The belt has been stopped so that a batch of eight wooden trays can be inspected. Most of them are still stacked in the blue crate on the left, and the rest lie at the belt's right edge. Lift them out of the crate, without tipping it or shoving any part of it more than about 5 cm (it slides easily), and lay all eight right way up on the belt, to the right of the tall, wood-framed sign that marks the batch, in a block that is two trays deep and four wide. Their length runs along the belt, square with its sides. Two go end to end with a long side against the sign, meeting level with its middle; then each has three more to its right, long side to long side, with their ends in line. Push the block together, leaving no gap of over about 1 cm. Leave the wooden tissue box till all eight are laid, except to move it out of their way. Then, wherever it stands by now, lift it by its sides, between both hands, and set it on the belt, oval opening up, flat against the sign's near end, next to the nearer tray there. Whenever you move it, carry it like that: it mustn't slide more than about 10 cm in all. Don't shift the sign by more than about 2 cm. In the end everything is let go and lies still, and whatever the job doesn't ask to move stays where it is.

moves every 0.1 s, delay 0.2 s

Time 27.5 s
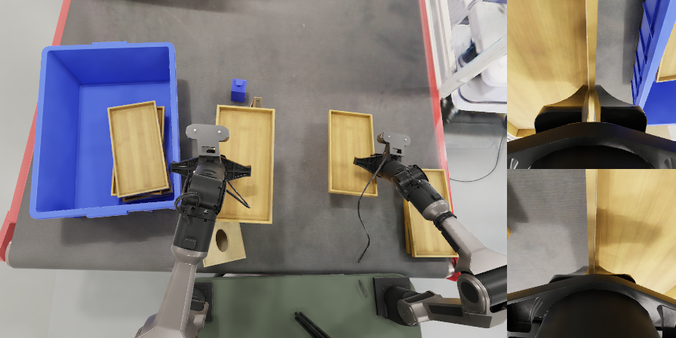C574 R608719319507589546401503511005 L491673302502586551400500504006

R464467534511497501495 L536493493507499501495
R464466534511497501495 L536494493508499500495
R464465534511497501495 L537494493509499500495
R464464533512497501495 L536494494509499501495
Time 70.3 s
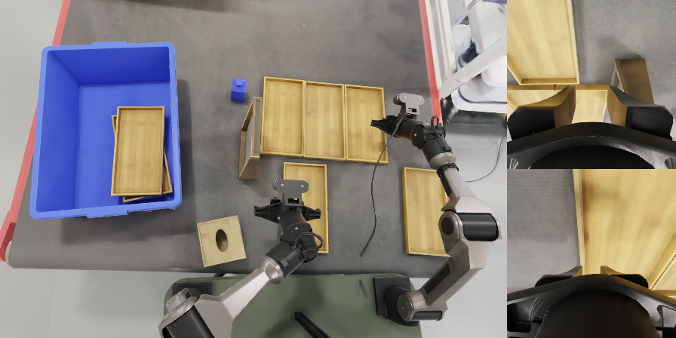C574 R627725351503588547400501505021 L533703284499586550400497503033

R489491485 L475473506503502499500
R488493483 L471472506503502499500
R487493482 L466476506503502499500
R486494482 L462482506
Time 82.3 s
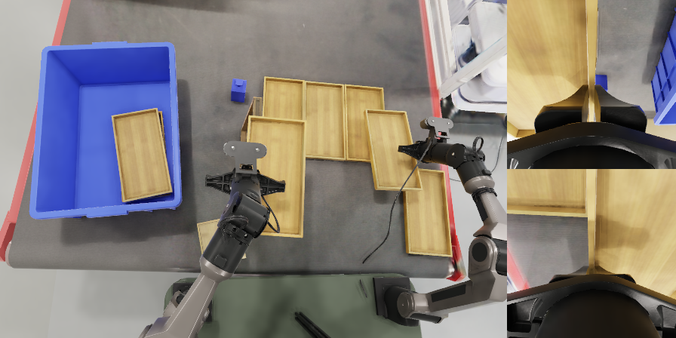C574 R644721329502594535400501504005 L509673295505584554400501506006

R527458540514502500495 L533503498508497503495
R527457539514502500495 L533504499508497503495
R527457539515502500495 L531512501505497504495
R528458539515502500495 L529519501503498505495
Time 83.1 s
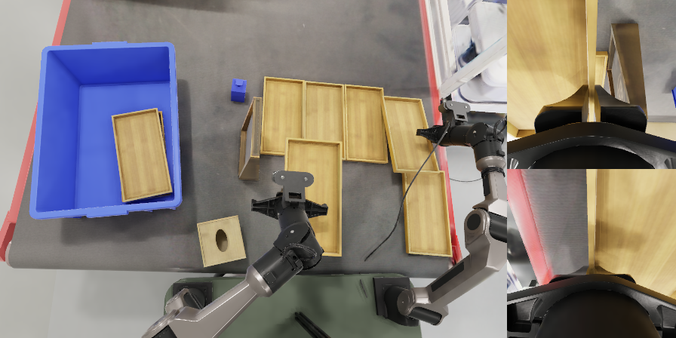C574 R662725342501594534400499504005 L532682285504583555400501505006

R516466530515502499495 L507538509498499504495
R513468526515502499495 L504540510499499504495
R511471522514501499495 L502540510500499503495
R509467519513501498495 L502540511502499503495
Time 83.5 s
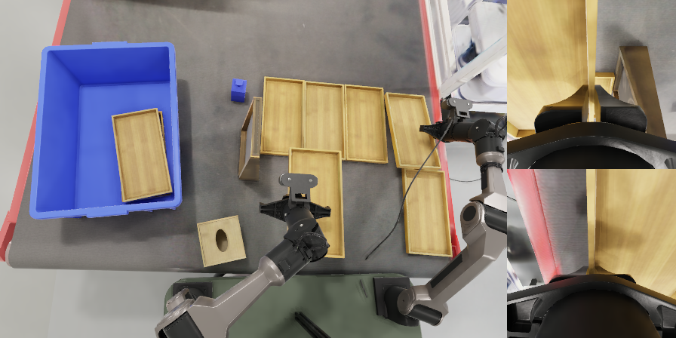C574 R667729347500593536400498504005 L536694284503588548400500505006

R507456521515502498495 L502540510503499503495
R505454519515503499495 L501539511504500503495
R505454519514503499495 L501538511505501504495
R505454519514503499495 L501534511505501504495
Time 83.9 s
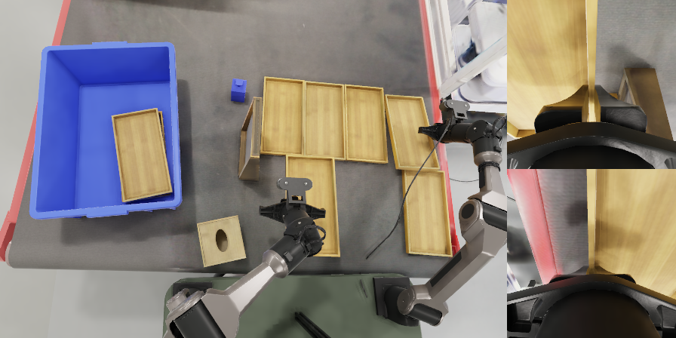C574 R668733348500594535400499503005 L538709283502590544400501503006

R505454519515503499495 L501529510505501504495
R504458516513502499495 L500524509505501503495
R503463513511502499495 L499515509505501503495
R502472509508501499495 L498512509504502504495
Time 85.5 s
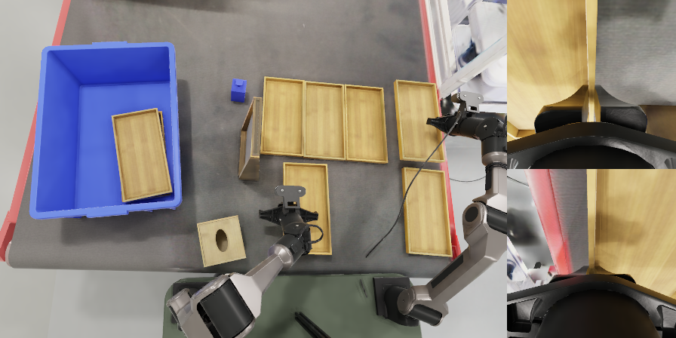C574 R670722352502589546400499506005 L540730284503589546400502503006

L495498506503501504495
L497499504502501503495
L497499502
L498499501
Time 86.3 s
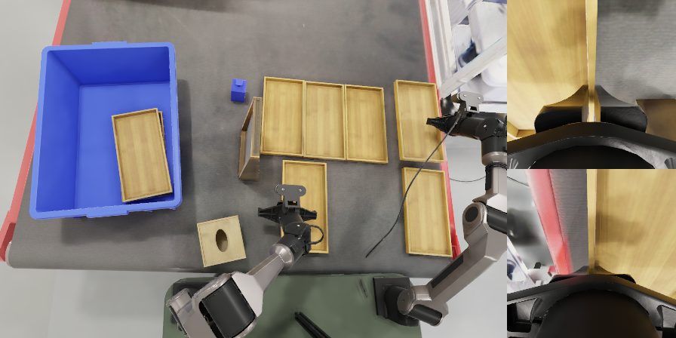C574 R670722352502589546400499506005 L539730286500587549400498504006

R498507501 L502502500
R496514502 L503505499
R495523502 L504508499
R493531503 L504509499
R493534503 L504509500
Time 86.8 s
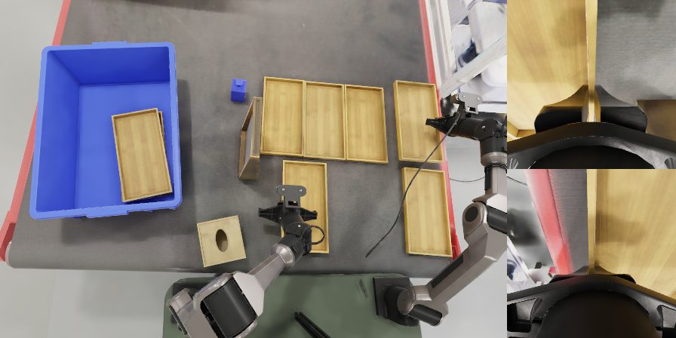C574 R670724352502588547400500506005 L539731286500587549400497504006

R494533502 L504508500
R496525502 L503508500
R497518502 L502507499
R497510502 L501509499
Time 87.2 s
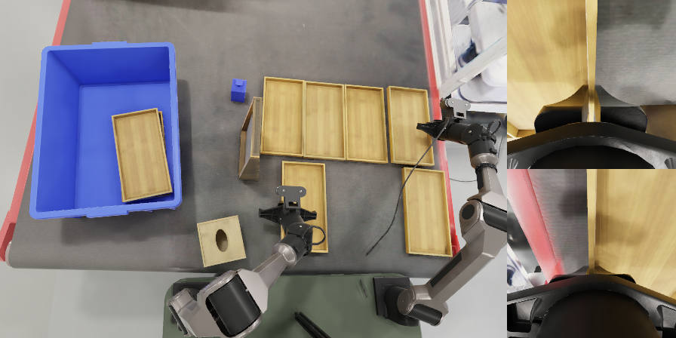C574 R669734352503589546400499507005 L539733286498587549400496503006

R497507501 L500511498
R495505500 L500510497
R493504500 L499507497
R491504500 L499504497
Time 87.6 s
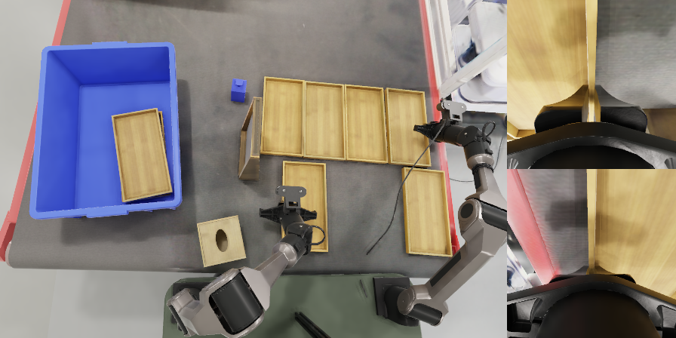C574 R669737353503589546400499507005 L540735286499587550400498503006

R490505500 L498504497
R491507500 L498504497
R493510500 L498504497
R495509499 L498504497
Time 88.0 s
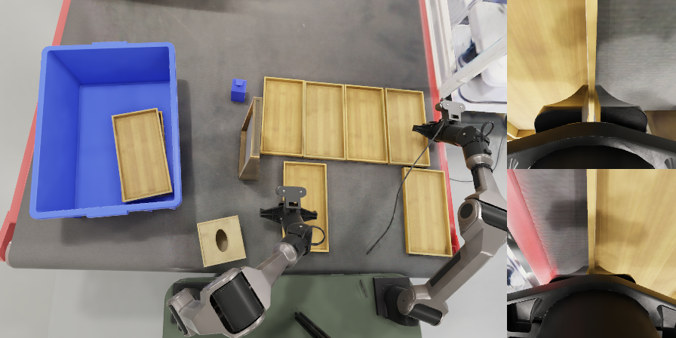C574 R668737353503588547400500506005 L541736286500587550400498503006

R495509499 L498503498
R495509499498499500517 L497502498500501501516
R495509499498499501517 L497502499500501501516
R495509499498499501511 L498501499500500501512
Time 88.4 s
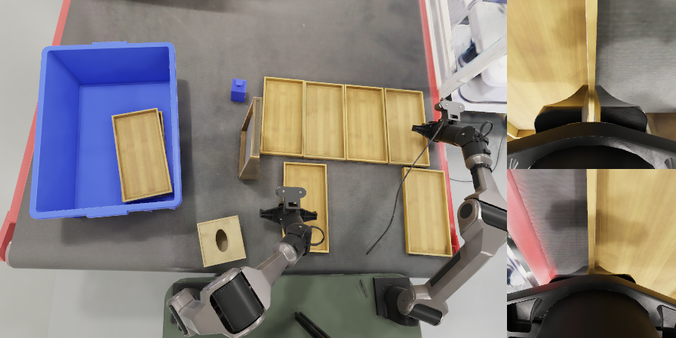C574 R667737353503588547400500506007 L541736286501587549400499504007

R496509498
R497508498
R497507498
R497507498
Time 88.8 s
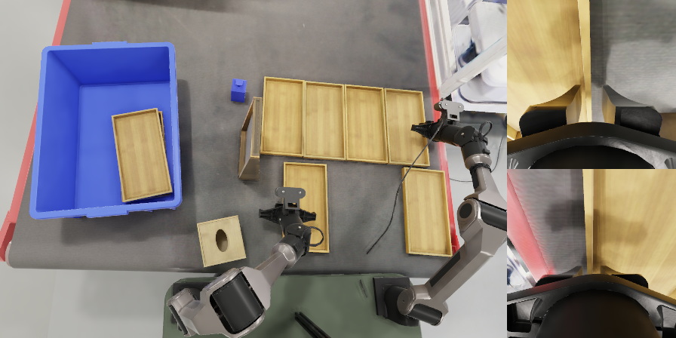C574 R667737353503588547400500507021 L540737286501587550400498504021

R497497498 L500485500
R497487499 L500470499
R497474497 L497449499501500500505
R498461497 L496434500502500500505
R495459493 L492437500502500500507
R490459489 L489445500501500500505
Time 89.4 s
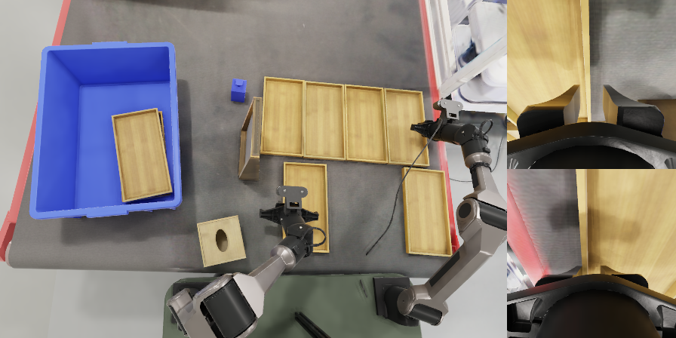C574 R665735353501589545400498505021 L540727285500587550400498504024

R486465486 L487452500
R490476488 L490465502
R489484487500500499500 L486466504502500500500
R487488484 L481465505
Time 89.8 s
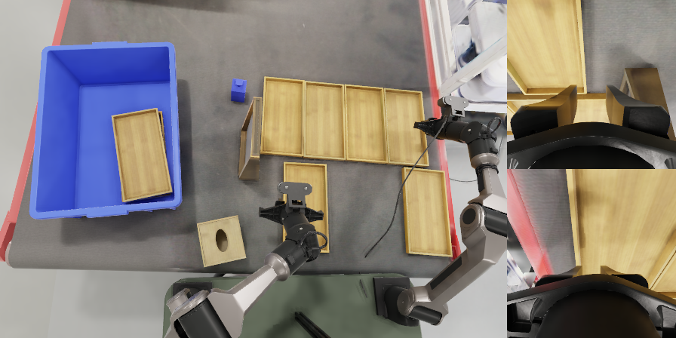C574 R661726350501589545400498505021 L537710284500587550400498504030

R484490482500501498500 L476460505
R489489488 L482468505
R488489487 L479473506503500499506
R486490485501501498500 L474474507503500499506
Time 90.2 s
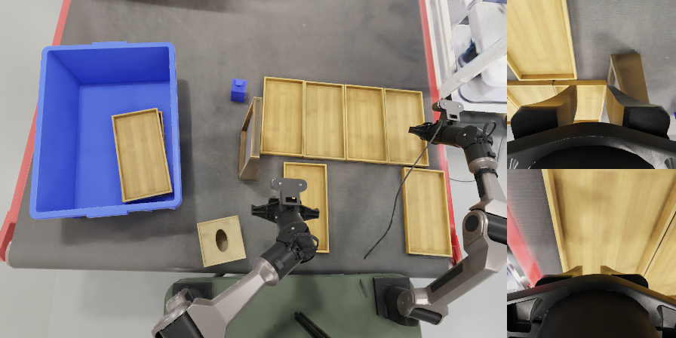C574 R655725345500590543400498505021 L531700284500587550400497504030

R483492482 L469473508503500499500
R482492482 L463478507
R482493481501501499500 L461483508
R482494482500501499500 L461486508502501500500
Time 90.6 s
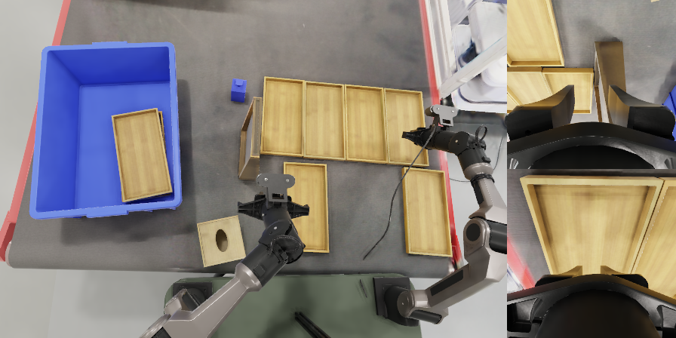C574 R648724340501591542400499505021 L522691285500586552400499503035

R482495482500500498505 L461489508
R481495481500500498505 L461491509503502500500
R482496481 L462492510503502500500
R482497481 L463492512503502499500
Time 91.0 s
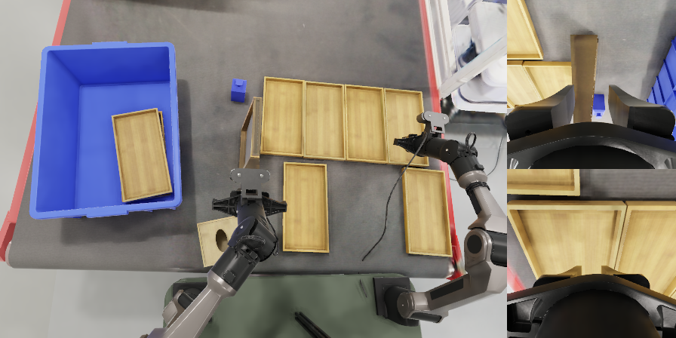C574 R640723334501591541400499505024 L507686286500586552400498502035

R482498482500501498500 L464491514504502498500
R483499482 L465491516504502498500
R482499482 L465492518504501498500
R482499481499500499500 L465492520505501498500
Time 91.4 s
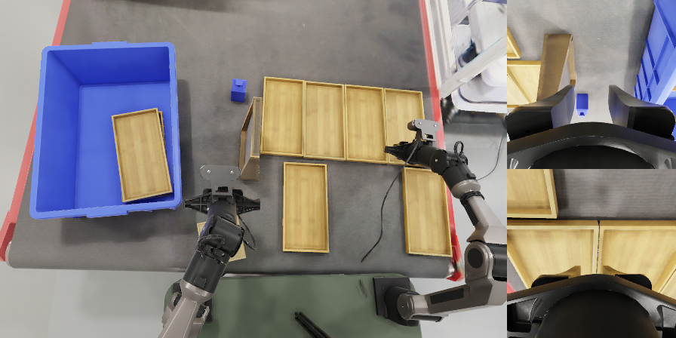C574 R632722327501592540400499505025 L492684287499586551400498502035

R482500482 L465491521505500498500
R482501481 L465490523506500498500
R482502480499500498500 L464489526506499498500
R483502481 L464490528506498498500
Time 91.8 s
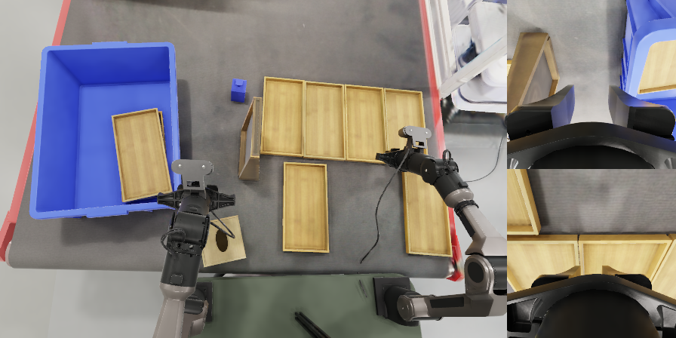C574 R624722321501592540400499506025 L479684289498587550400498501035

R483502482499500497505 L463493530505497498500
R482503482499500498505 L461494531504497498500
R483504482498500498500 L462494531504497498500
R483505480498500498500 L461495531504496498500
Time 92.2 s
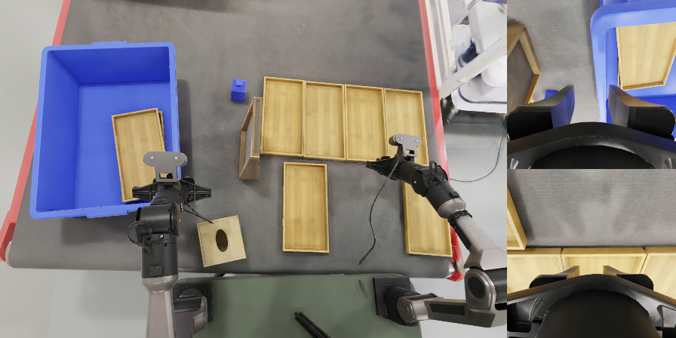C574 R616721315501592539400499506029 L466682293497587550400498498035

R483505480498500497500 L461496530503495498500
R484506479497500497500 L461496530503494498500
R484506479497501496500 L461496530503494498500
R485506478496501496500 L460496531504494498500
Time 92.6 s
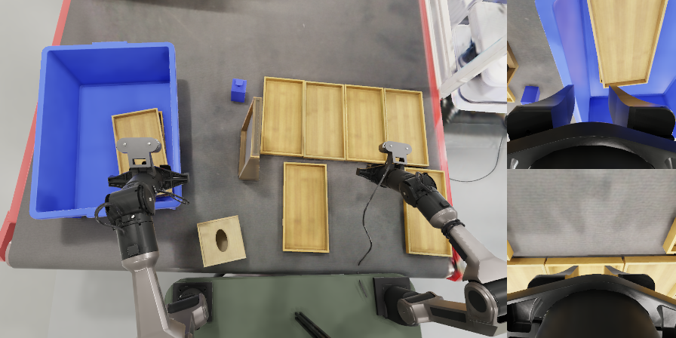C574 R608721309500592539400498506030 L453682299495587548400498493035

R486507478496500496500 L461496530504494498500
R486507479497500496500 L461499529504494498500
R486508478497500496500 L460502529504494498500
R487508479497500495500 L461503528504494498500
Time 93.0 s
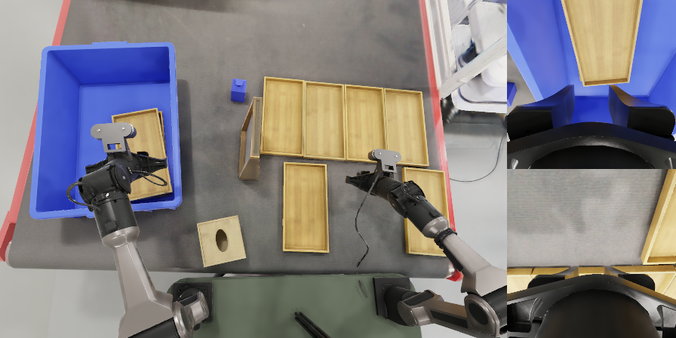C574 R600720303500593538400498506030 L440683306492589546401498487035

R487508479496500495505 L464510526505495498500
R487508479496500495505 L466515525505495498500
R488508479497501494500 L468516524506495499500
R489509479497501494500 L471519524508496500500
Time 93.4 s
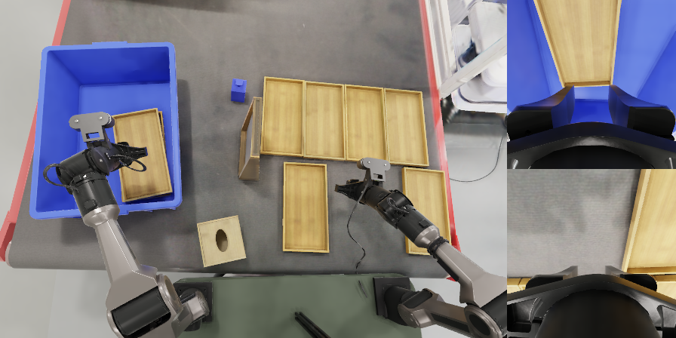C574 R591720297499593537400497506033 L428689311491590542402499481035

R489511480497501494500 L475522523509497501500
R490512481497500494500 L478525521509497501500
R493514483498500493500 L483528518508497500500
R496516485498500493500 L486526516508498500500
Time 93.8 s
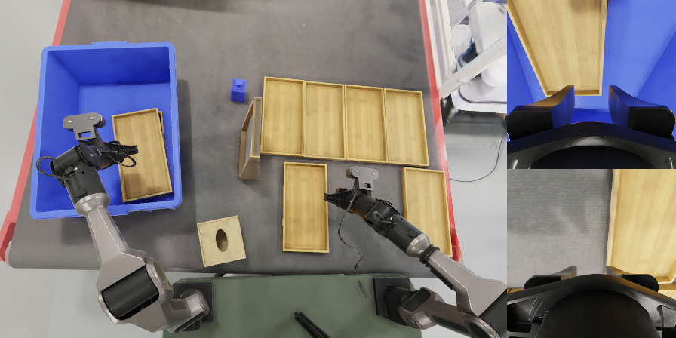C574 R583721290499594535400496506034 L420700314490591540402499479035

R499517488498500492500 L488521514508498501500
R502517490498500492500 L489515514508498501500
R506517494498500492500 L491505513508497501500
R509517496498500491500 L491502512509497501500
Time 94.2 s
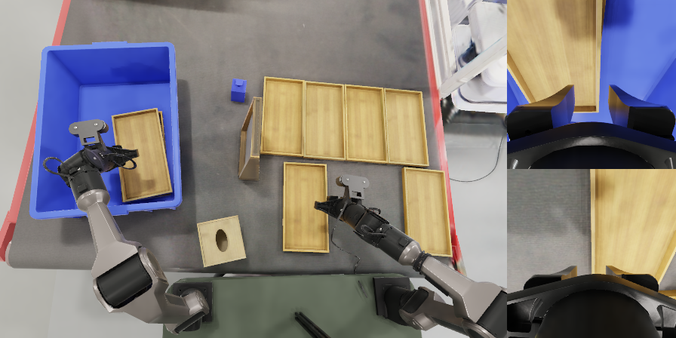C574 R576722285497594535400495506034 L418712316491591540402500479035

R509517497498500491500 L491500512509497501500
R509517497498500491500 L491501512508497501500
R509516497498500492500 L491500512508497501500
R510516498499500492500 L492499511508497501500
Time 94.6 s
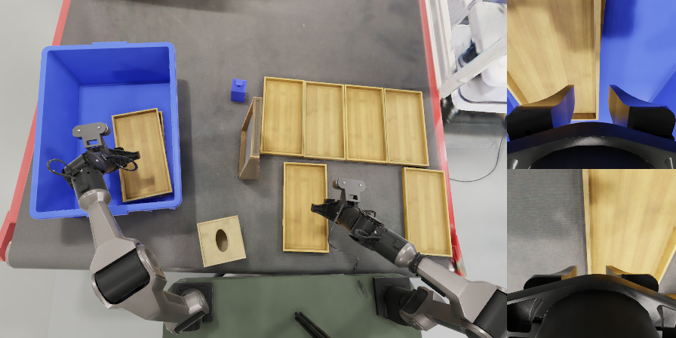C574 R575723284498594535400495507034 L417717316491591541402500479035

R510516499499499492500 L492498511508496501500
R509516499499499492500 L491498511507496501500
R509515499499499492500 L491496511507496501500
R510513500499499492500 L492494511507497501500
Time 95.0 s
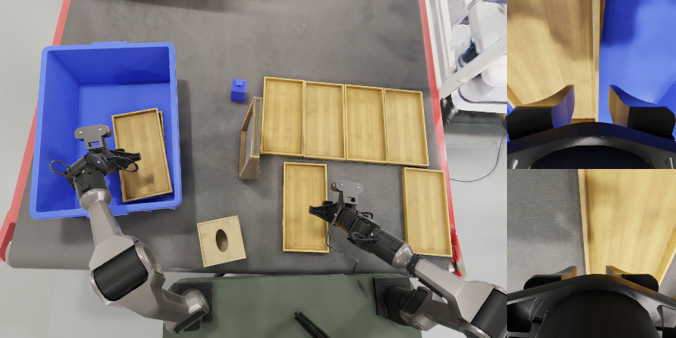C574 R574725282498594534400496507034 L417720316491591541402500480035

R511512501499499492500 L492491510508497501500
R512512502499499492500 L492489510508496501500
R512512502499499492500 L492489510508496501500
R512512502499499492500 L493489510508496501500
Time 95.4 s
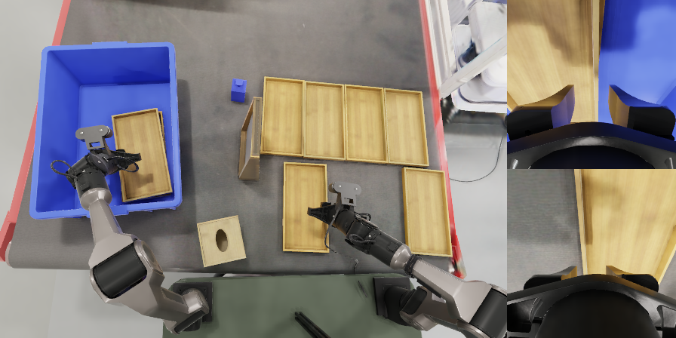C574 R573725281498594534400496507034 L416722317492591541402500480035

R511510502499500493500 L494490508506497501500
R509506501499500495500 L496492505504498501500
R506503500499501497500 L498494503
R505501500 L498495502
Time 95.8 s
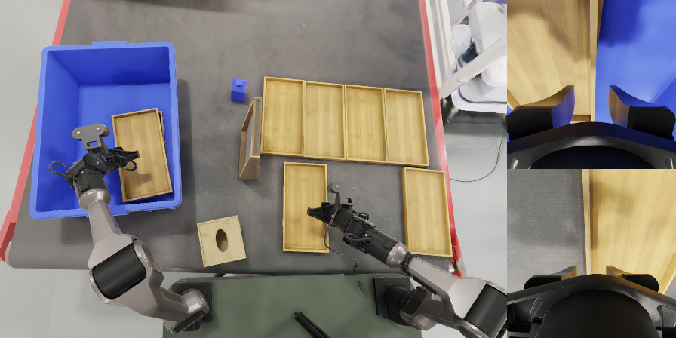C574 R574728282502594534400500505034 L415721318490589545403501477035

R503500500 L499495501
L499496501
L500497501
hold
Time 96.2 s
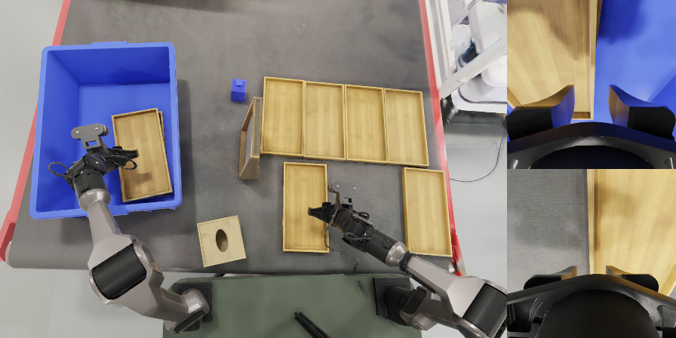C574 R575728282504594533400502506034 L415720319490588546403501476035

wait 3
R500505501 L500506500
R500511501 L500513500
R501518501501499500500 L500523500
R501522502 L501533499
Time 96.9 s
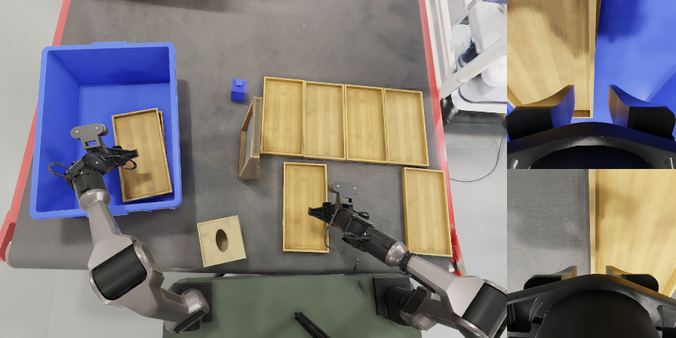C574 R576729282505594533400503506034 L414720319489588547403501476035

R500521502 L502537498
R498517502 L502536498
R498513501 L502528498
R498510501 L501522498
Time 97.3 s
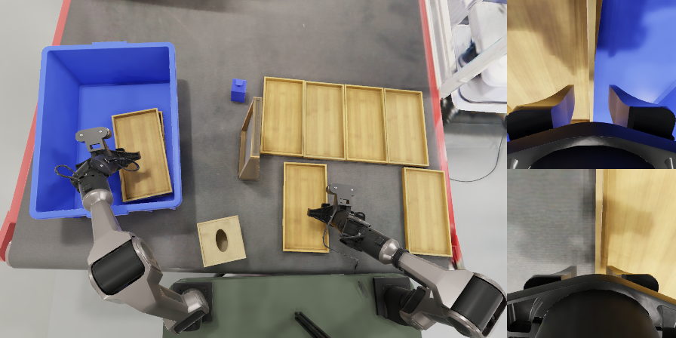C574 R577736282506594533400504506034 L414726320489587548403500477035

R498506500 L502516497
R499505499 L502512497
R500505497499499500465 L502510496498500499465
R501505497498499500465 L502510496498500499465
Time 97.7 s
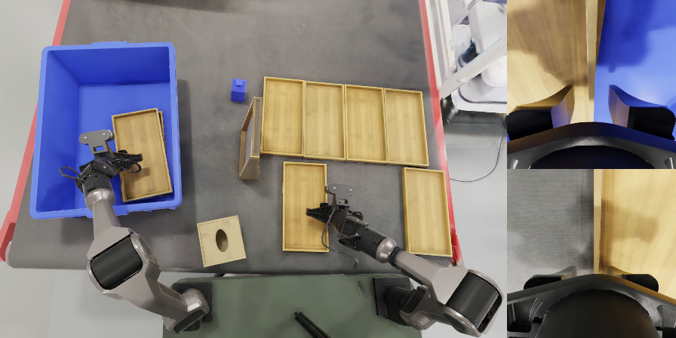C574 R577737283504594535400503506034 L414730320488587548403500477035

R502505497498500499481 L502510496498500498480
R503505497498500499495 L503510496498500498495
R503505497498501499495 L503510496498500499495
R503505497499500499495 L502509496498500499495
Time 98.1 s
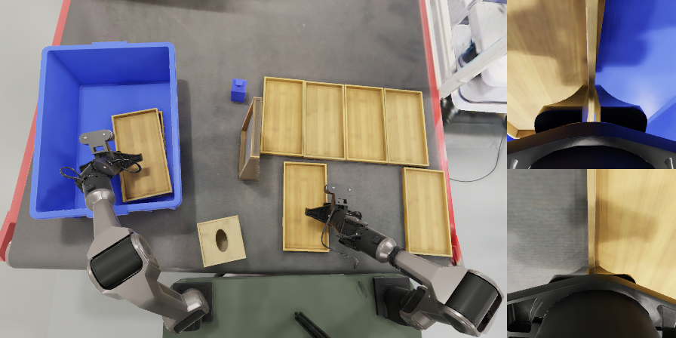C574 R575737283502594535400501504005 L414731320488587548403500477006

R503500497 L503494497
R503496497 L503480497
R503492497 L504466497498502499495
R503489497 L505454499499503499495
R502486498 L504444503
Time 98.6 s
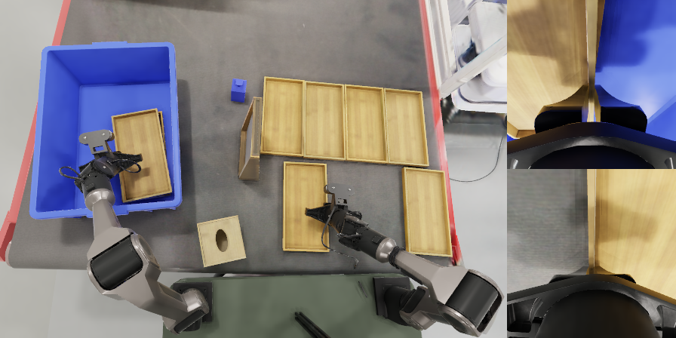C574 R576737283502594535400501504005 L414730319489588546403500477006

R502486499 L502454504
R501483501 L504455504502501500495
R499480502 L506453504501502500495
R498476503 L507446504501503500495
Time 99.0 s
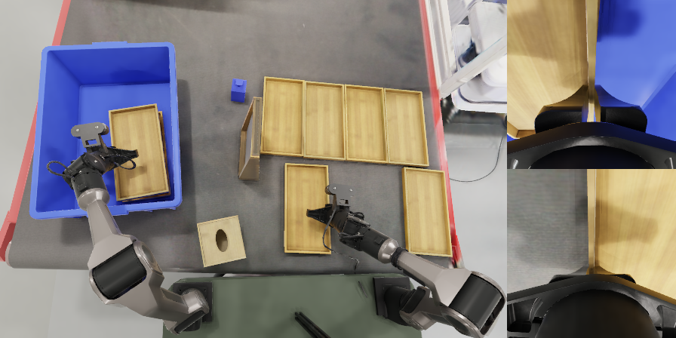C574 R577736282504594533400503505005 L415718319491589545402500480006

R496478504 L505453504
R495475506503500503495 L506453503503502501495
R493472507504500504495 L506451503503502501495
R493468508504500504495 L507445503503503500495
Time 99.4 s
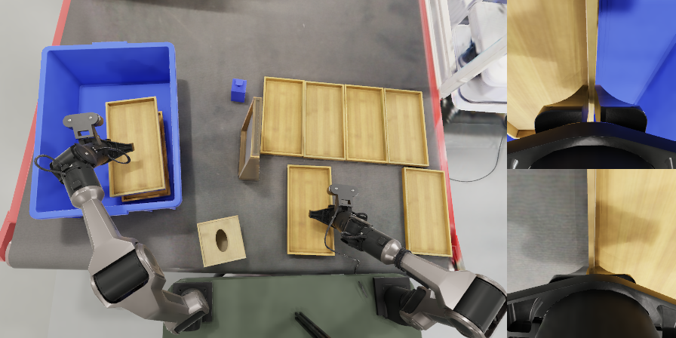C574 R578734281507595530400506505005 L416707320493589545401501483006

R492471508504500505495 L507453502503502500495
R496473507504500505495 L511453501505502501495
R499473507505499505495 L515452501507502501495
R502472507505499504495 L518446501509502501495
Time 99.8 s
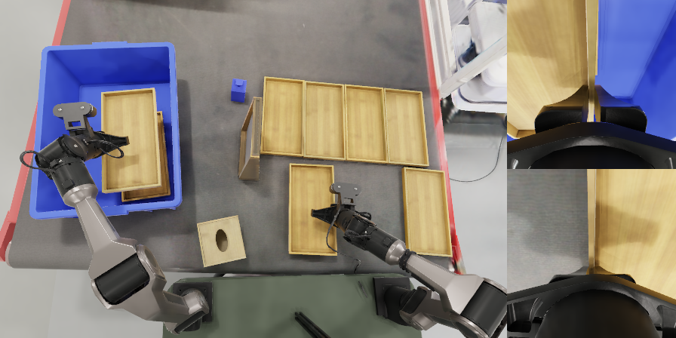C574 R579730281508595529400507505005 L416695321494588547401500486006

R500476507505499504495 L515454502509502501495
R503480506504499504495 L523459500508502500495
R506483506504500504495 L532462499507503499495
R508484506504500504495 L539463498507503499495
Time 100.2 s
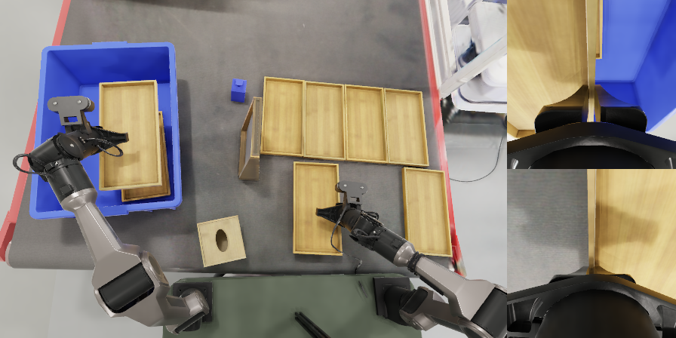C574 R582726281508595530400506505005 L419684321493586551401499489006

R509485506504499504495 L545470496505503499495
R509486506504499504495 L547478494503502498495
R507487507505499504495 L546484493502502498495
R506487508505498505495 L545488492501501499495
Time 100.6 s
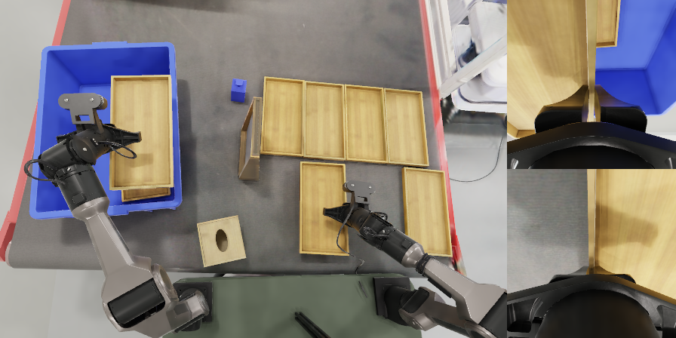C574 R587726280508595529400507506005 L431676320496583555400499493006

R506487508506498505495 L544490492500501499495
R506487508506498505495 L542490494500501500495
R506487508505499505495 L542490494
R507487509505498505495 L543491493501501499495
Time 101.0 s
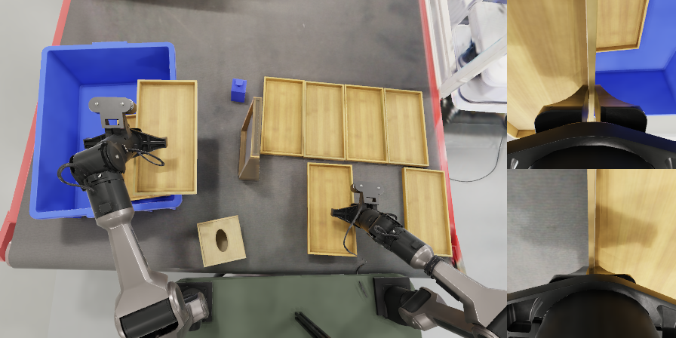C574 R593725280508596528400507506005 L446673317498584554400500497006

R506488509506498505495 L541492493
R506488509506498504495 L541492493502501500495
R506488510506499504495 L541493494
R506488510506499505495 L540493495502501500495
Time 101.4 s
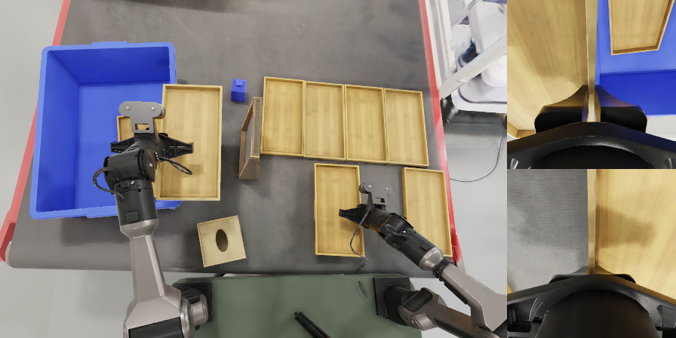C574 R598725279508596528400506506005 L460672314500584554400500500006

R506489510506498505495 L539493496
R507489510506498505495 L539494495
R506489511506498504495 L538495495502500500495
R506488511506499504495 L538495495
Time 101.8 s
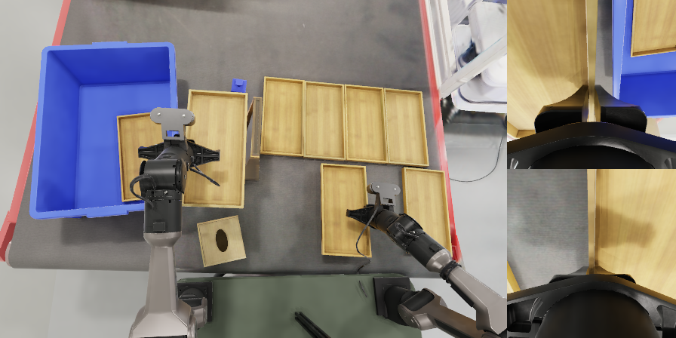C574 R603725279508596528400506507005 L474671310501585553400500503006

R506488511506499504495 L539496495
R506489511506499504495 L538496495502499501495
R507489511506498504495 L537497494503499501495
R507489512507498504495 L537498493503498502495
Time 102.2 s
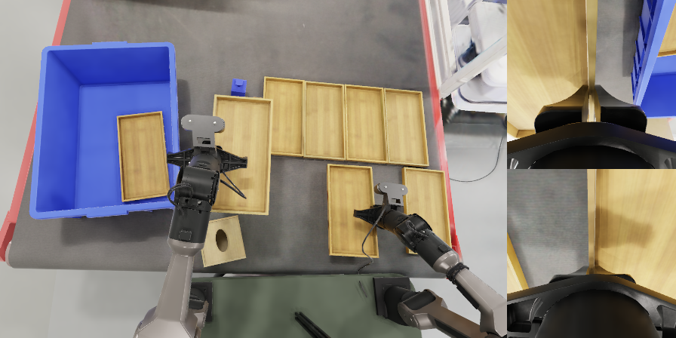C574 R609725279508596527400506507005 L489671307503584554400501505006

R507489512507499504495 L535498494504498502495
R507489513507499504495 L535498495505498502495
R508489513507499504495 L535499495505498502495
R508489513507499504495 L535499496506497502495
